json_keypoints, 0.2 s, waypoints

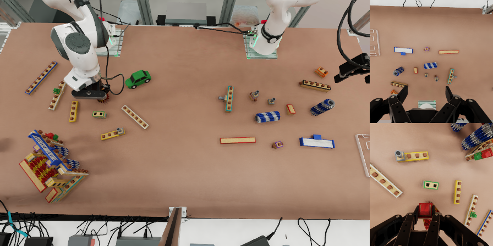R 441 -414 168, 3 -29 -96, 13 -95 29, 32. L 556 498 503, -7 -2 -100, 0 -100 2, 88. Camera 839 24 935, -32 0 -95, -1 100 0
{"right": {"points": [436.7, -379.1, 282.5, 437.5, -389.4, 160.2, 444.1, -438.3, 175.2]}, "left": {"points": [565.2, 500.2, 622.9, 556.4, 443.7, 504.4, 556.1, 551.4, 502.1]}}

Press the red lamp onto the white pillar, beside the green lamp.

{"right": {"points": [448.7, -405.1, 288.2, 446.7, -424.9, 169.4, 444.6, -444.6, 174.5]}, "left": {"points": [565.2, 500.2, 622.9, 556.4, 443.7, 504.5, 556.1, 551.4, 502.1]}}
